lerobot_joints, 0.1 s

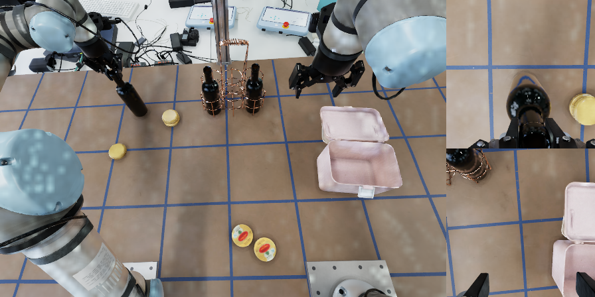R joints 91 -89 89 -95 -93 5, 525 -236 345, 6 -5 -100, -6 -100 5, 88. L joints -79 -124 -61 -84 90 11, 742 399 228, 0 0 -100, 1 -100 0, 31. Camera 183 -16 789, 41 4 -91, -2 -100 -5
{"right_j1.pos": 91.4, "right_j2.pos": -88.5, "right_j3.pos": 88.8, "right_j4.pos": -94.9, "right_j5.pos": -93.2, "right_j6.pos": 5.3, "right_grip.pos": 100, "left_j1.pos": -78.6, "left_j2.pos": -124.2, "left_j3.pos": -61.5, "left_j4.pos": -83.8, "left_j5.pos": 89.9, "left_j6.pos": 10.7, "left_grip.pos": 35}

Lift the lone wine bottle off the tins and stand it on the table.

{"right_j1.pos": 91.4, "right_j2.pos": -88.5, "right_j3.pos": 88.8, "right_j4.pos": -94.9, "right_j5.pos": -93.2, "right_j6.pos": 5.3, "right_grip.pos": 100, "left_j1.pos": -78.6, "left_j2.pos": -124.2, "left_j3.pos": -61.5, "left_j4.pos": -83.8, "left_j5.pos": 89.9, "left_j6.pos": 10.7, "left_grip.pos": 8}
